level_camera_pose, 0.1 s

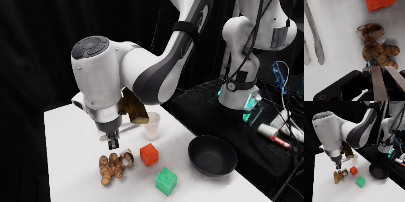R -137 413 348, -7 98 16, 30 18 -94, 0. Camera 556, -2 57 82, 100 3 0
R466603337493598516530518406000

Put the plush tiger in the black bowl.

R465603336492598516533518407041
